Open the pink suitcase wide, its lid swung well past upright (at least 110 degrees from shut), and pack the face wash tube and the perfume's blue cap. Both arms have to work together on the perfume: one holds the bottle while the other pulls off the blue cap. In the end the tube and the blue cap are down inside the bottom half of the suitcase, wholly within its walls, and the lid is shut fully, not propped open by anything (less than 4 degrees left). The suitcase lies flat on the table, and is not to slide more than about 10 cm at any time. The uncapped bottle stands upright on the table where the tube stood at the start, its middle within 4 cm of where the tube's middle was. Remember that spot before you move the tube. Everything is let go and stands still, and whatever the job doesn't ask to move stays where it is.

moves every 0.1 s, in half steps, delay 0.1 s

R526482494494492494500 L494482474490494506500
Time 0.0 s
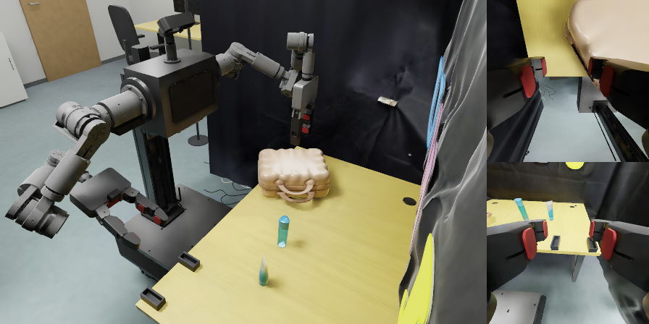C534 R421704445579535450447498415106e337665431 L572701597501600498440499420106e568638647

R550466487490486492500 L493460448481486511500
R559460486488484491500 L491452441477486511500e506462526
R558460485487484489500 L491452441477486511500e505464536
R560460484487484489500 L491452441478486513500
R558460485487484489500e530448457 L492454440478486513500
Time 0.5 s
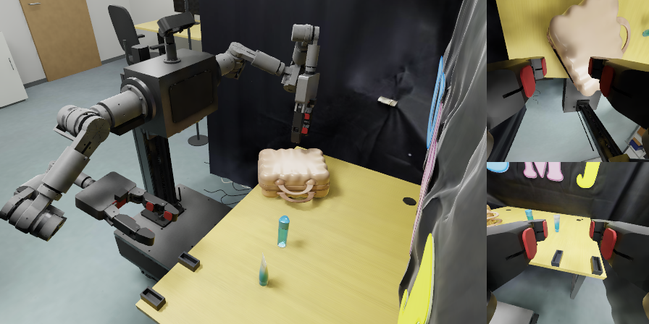C534 R437693442589521459460491409106e342655421 L568691583491597479451477416106e568634650

R557460483488484488500e528442461 L492454440475484512500
R559460482488486488500 L491454441475484512500e497500515
R561458481487486489500 L491452441478486513500
R560458484487484489500 L491452441478486513500
R559458482487484489500 L491454441477486511500
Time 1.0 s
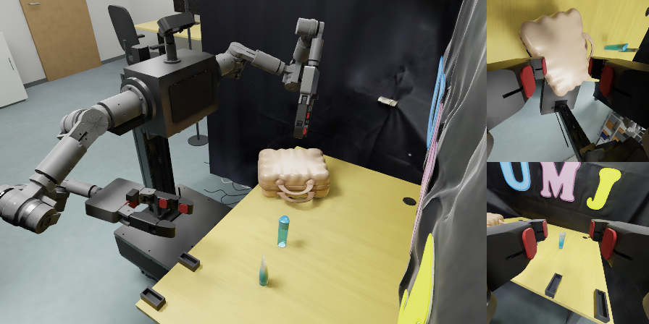C534 R453681438596507472473483405106e346639413 L565679566484589457466454418106e568635652

R562458483487484489500 L492454440477486511500
R535476489494492494500 L497472467486492508500
R509492495 L503490494
L505496501
R498502497 L505496501
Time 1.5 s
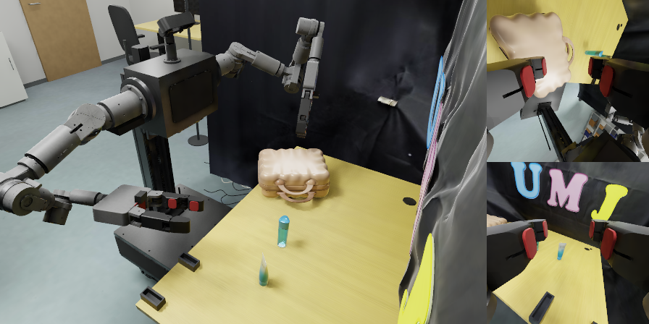C534 R461676436598501478479477405106e344628412 L563673558482582446475443422106e567638653

R498502497 L505496501
L505496501
L503498501
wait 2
L499506494503498501500e501498490
L491522477509496504500e502500464
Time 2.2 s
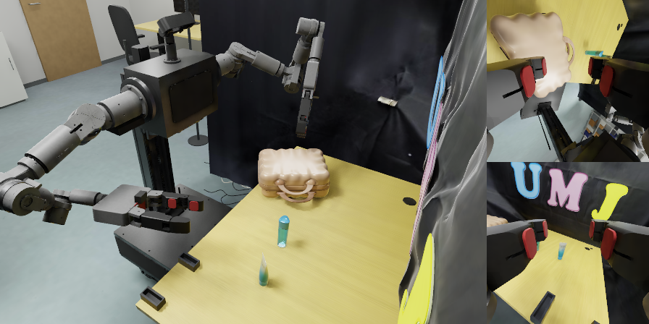C534 R461677436598502478479478405106e344628412 L563674558482582446475443422106e567638651

L478542455517496506500e501500430
L468558438524496505500e496496398
L462566427530494499500e486492376
L459566422533492490500e474482360
L462558420532492479500e458474353
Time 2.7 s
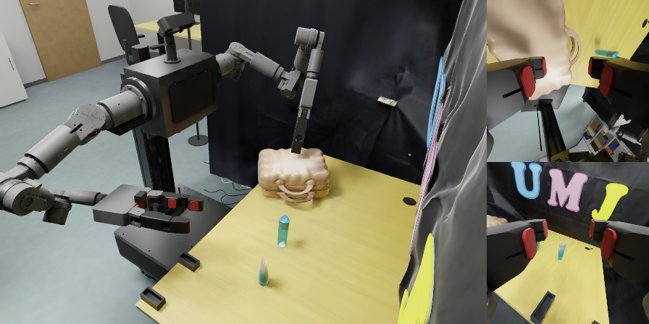C534 R461677436598502478479478405106e344628412 L555690542484593467480464409106e563635625

L470542425528490469500e443466359
L479520424523490464500e429460367
L486498429515492459500e423460385
L493480437507492461500e429464410
L497476451502494468500e442470437
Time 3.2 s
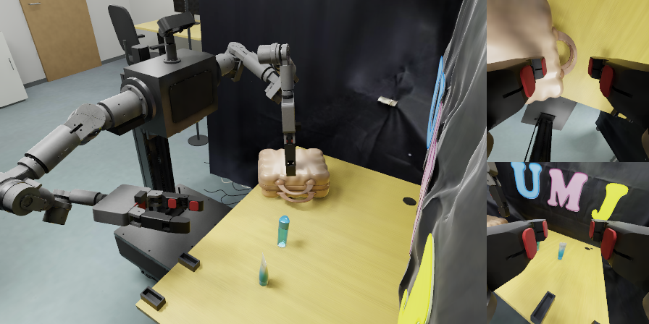C534 R461677436598502478479478405106e344628412 L549694523517597484481487403106e549627595

L495482468501498481500e463482464
L497492488499500494500e486494487
L501498497
hold
hold
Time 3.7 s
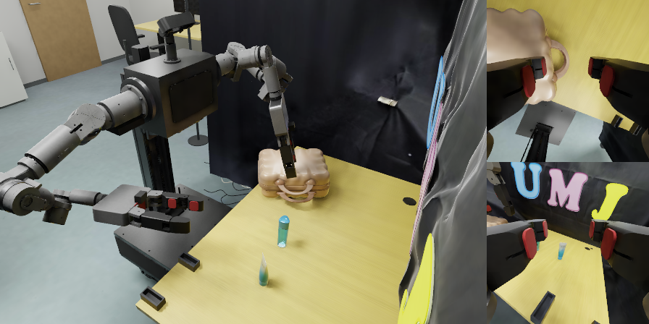C534 R461677436598502478479478405106e344628412 L549691519526595484481489402106e543624588

hold
R503504501e498498501
R510514501499498503500e500496500
R518528503497496506500e502494499
R529540502498494508500e502494499
R534554499500494512500e502494499
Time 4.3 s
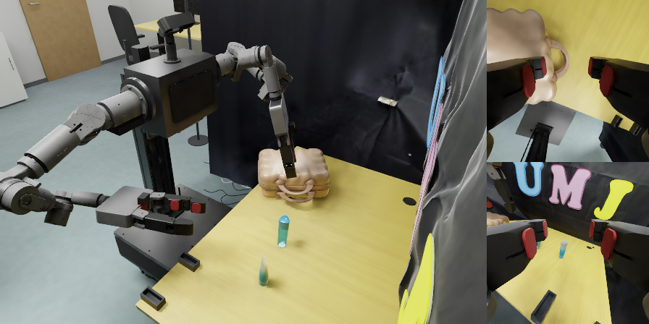C534 R464682437598505481483477404106e344627412 L549691519526595484481489402106e543624588

R541560495499494514500e502494499
R546566492497494515500e500494500
R549570485498494517500e500496500
R549574481502494520500e502492499
R549572476504494519500e502494499
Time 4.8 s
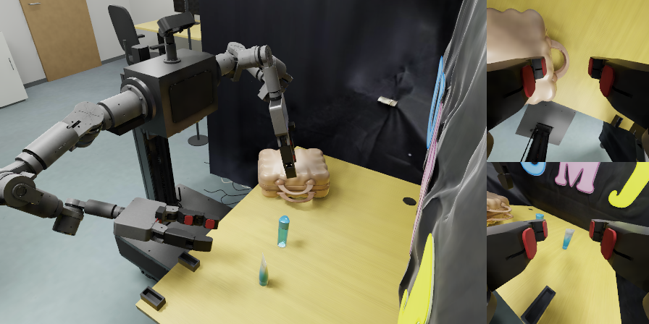C534 R475698434597518486491475404106e344626412 L549691519526595484481489402106e543624588

R549566469504496519500e502496499
R548560467505496520500e503494498
R545552469507496519500e503492498
R543538470508498518500e503494498
R538530473510498517500e502494499
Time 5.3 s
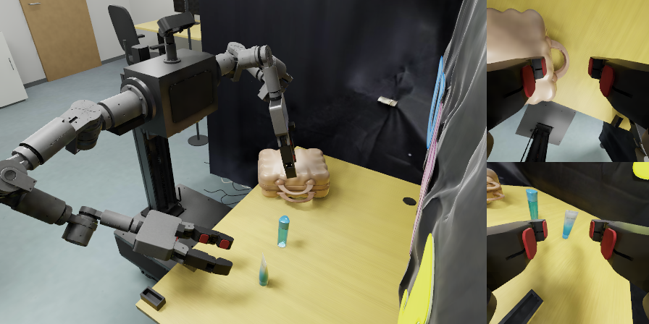C534 R489715425592538491499479402106e345624411 L549691519526595484481489402106e543624588

R535518477512498516500e502494499
R531510482512498516500e502492499
R525502492513498514500e503494498
R521492497512498512500e502494499
R517488502512496512500e502494499
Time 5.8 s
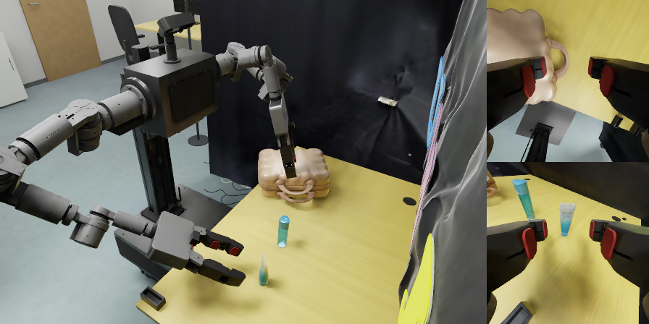C534 R496717421586551498503491400106e345623411 L549691519526595484481489402106e543624588

R515484505512496509500e502494499
R511482507510496506500e500496500
R507484508507498505500e500496500
R504488507505498504500e502496499
R503492505e500500500
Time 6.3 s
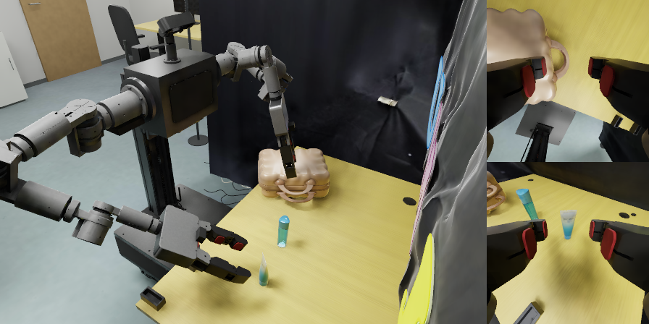C534 R499713422583555504505499400106e346621411 L549691519526595484481489402106e543624588

Re500500500
hold
hold
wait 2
R505510501e510506497
R521532500500498504500e531518489
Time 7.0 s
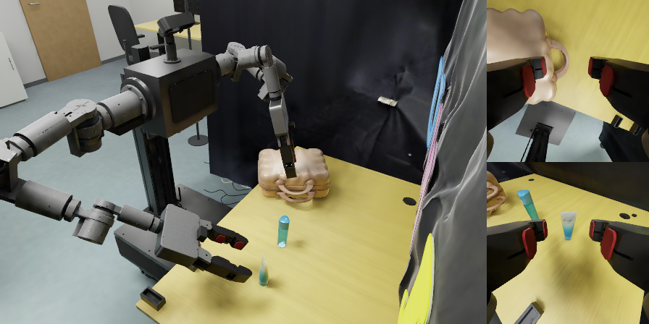C534 R500713422583556504506499400106e349623410 L549691519526595484481489402106e543624588

R538558501499496505500e554534482
R548578502497498506500e566550482
R552582509501500506500e569560487
R543574510e555558495
R527548507501502502500e535540500
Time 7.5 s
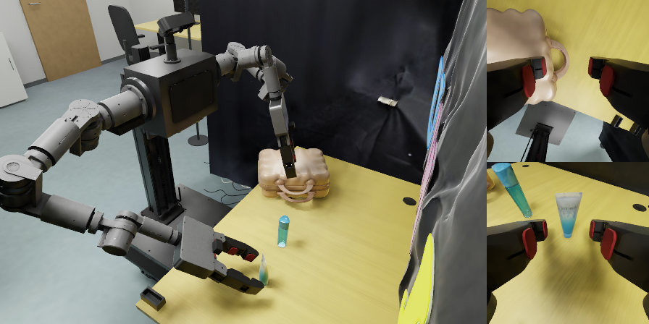C534 R511731422580560505507499400106e360632408 L549691519526595484481489402106e543624588

R511518503e514516501
R502506503
hold
hold
hold
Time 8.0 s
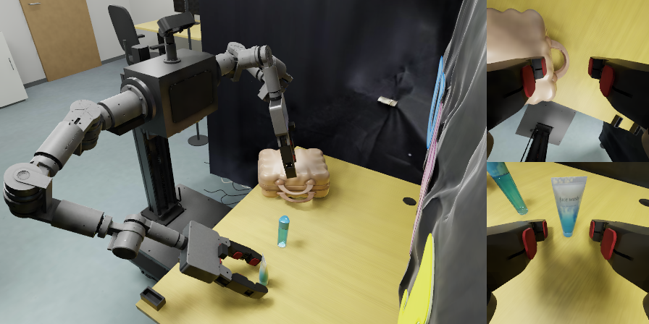C534 R512734422580560504506499400106e364636407 L549691519526595484481489402106e543624588

R500500500500500500484 L501510497502500499469
R500500500500500500484 L502522496502500499469
R503498501500500500505 L504528495e493536495
L503528494e490542494
L506526494
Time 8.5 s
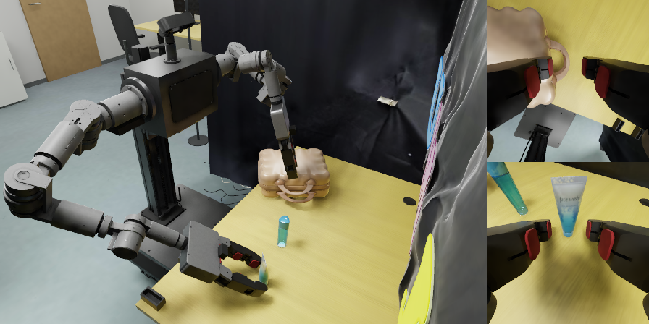C534 R512734423580560504505499400089e364636407 L551695518526595485482489402075e542628587

R501500502 L504528495
L502524496500500500507
R500500500499498503460 L504524495500500500488
R502500499498500501460 L504526495500500500490e492530498
R502500503500500500461 L503526494500500500514e489534497
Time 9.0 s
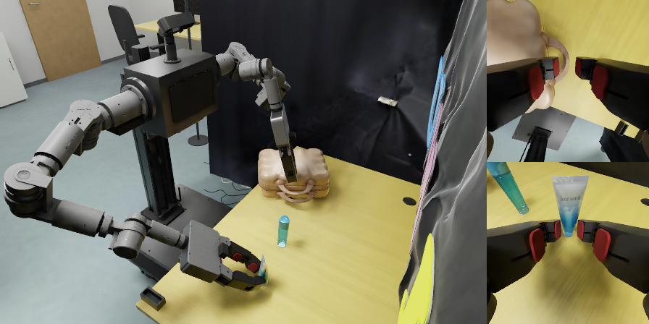C534 R513734423579561504505499400045e364636407 L552703517526595485482489402069e541634587

R499502498500500500460 L504528495
R500500500500500500478 L504528495
L504528495500500500508
L504522495
L505522497500500500492
